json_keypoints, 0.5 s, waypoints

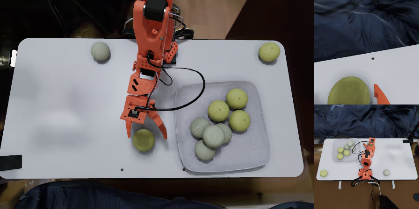R 231 -55 61, 89 -23 -38, -26 -97 -2, 74. Camera 269 -19 531, -23 3 -97, 2 100 2
{"arm": {"points": [124.1, -26.9, 107.2, 243.5, -9.3, 62.1, 219.3, -100.1, 60.6]}}

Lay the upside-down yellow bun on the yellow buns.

{"arm": {"points": [96.0, -23.2, 131.5, 206.0, -2.8, 67.2, 179.1, -93.6, 62.3]}}
